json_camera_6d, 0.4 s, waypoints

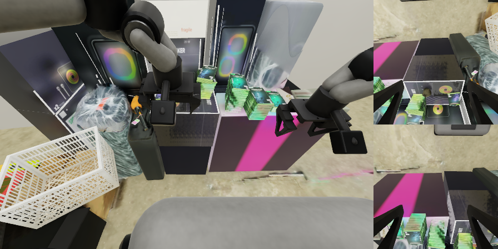R 293 21 385, 0 62 78, -100 0 -1, 89. L -36 -39 372, 1 58 82, -100 -3 3, 89. Base. Camera 511, 0 -70 -72
{"right": {"position": [0.293, 0.021, 0.385], "rotation": [0.007, 0.781, -0.624, -1.000, 0.003, -0.008], "gripper": 0.089}, "left": {"position": [-0.036, -0.039, 0.372], "rotation": [-0.040, 0.817, -0.576, -0.999, -0.030, 0.027], "gripper": 0.089}, "base": [0.000, 0.000, 0.000]}

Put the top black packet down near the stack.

{"right": {"position": [0.293, 0.021, 0.386], "rotation": [0.009, 0.778, -0.628, -1.000, 0.003, -0.011], "gripper": 0.089}, "left": {"position": [-0.037, -0.040, 0.372], "rotation": [-0.032, 0.821, -0.570, -0.999, -0.021, 0.026], "gripper": 0.089}, "base": [0.018, -0.007, 0.000]}
